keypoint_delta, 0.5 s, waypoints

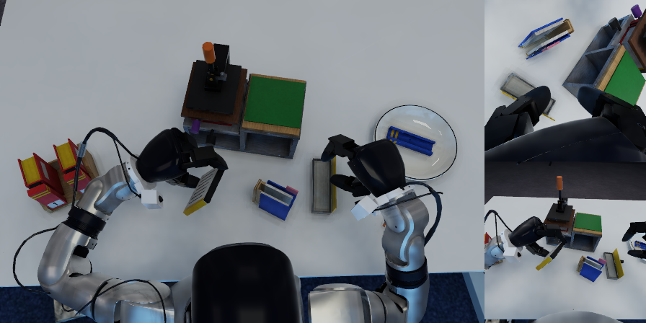R 161 677 247, -55 80 24, -43 -52 74, 30, tips -13 65 129, -14 103 127, -49 43 59. L -59 695 238, 76 65 -5, 65 -74 20, 64, tips 13 45 128, 13 119 136, 46 40 57. Camera 849, 0 93 36, 100 0 0

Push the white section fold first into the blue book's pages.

R422454472592513566545513535t500500500i500500500 L504497516502455490585386468i500500500
